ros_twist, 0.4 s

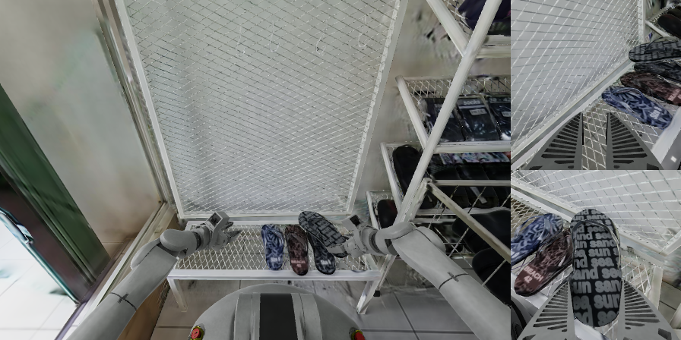R 460 -268 108, 60 21 -77, 51 -85 17, 86. L 469 154 183, 73 -38 -56, -61 -74 -30, 40. Base. Camera -127 24 814, 86 5 -51, 4 -100 -4

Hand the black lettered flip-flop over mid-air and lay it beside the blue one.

right_twist: {linear: {x: 0.000, y: 0.145, z: 0.016}, angular: {x: -0.20, y: -0.23, z: 0.74}}
right_gripper: {position: 0.045}
left_twist: {linear: {x: -0.061, y: -0.081, z: -0.017}, angular: {x: 0.31, y: -0.14, z: -0.75}}
left_gripper: {position: 0.041}
cmd_vel: {linear: {x: 0.000, y: 0.000}, angular: {z: 0.000}}
